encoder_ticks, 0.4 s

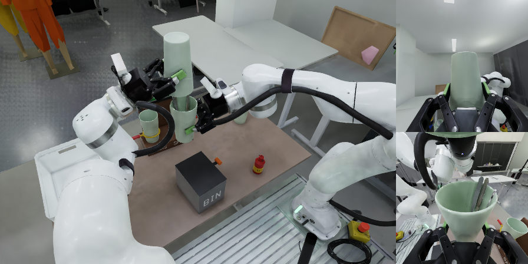R joints 10 -29 27 -137 100 134 -101, 369 49 382, 19 93 -30, 98 -20 0, 77. L joints -9 -23 -6 -128 -118 85 106, 361 49 623, -20 -88 44, -98 22 0, 79. Camera -182 337 982, 59 -38 -72, -54 -84 1
2162,1718,2356,491,3181,3572,900,77,1942,1782,1985,590,711,3010,3256,79

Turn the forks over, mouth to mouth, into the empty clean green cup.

2157,1694,2266,412,3145,3457,831,37,1942,1782,1984,591,711,3010,3256,39
